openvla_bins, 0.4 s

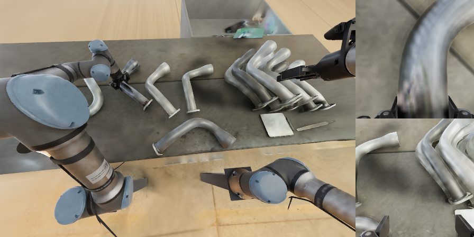R 421 -151 440, -4 -8 100, 100 -4 3, 88. L -388 -228 847, 1 39 92, 65 -70 29, 61. Camera 749, 3 -42 -91

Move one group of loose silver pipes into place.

128 128 128 128 128 128 255 128 126 126 129 128 128 53
